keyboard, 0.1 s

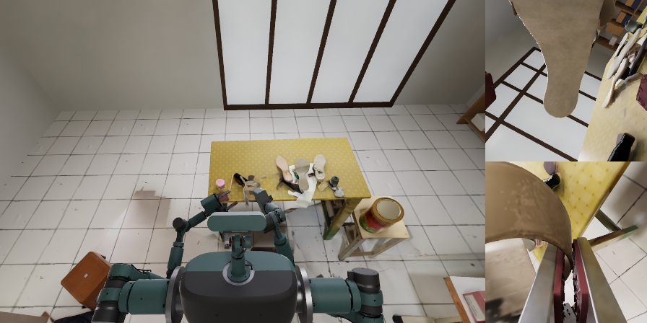R 54 1026 574, -28 71 65, 41 70 -58, 4. L -80 1039 594, 85 -24 47, 37 90 -22, 82. Camera 1198, -2 78 63, 100 2 0

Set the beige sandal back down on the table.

R> d2 f2 w3 e1 l1 x4 L> d1 s1
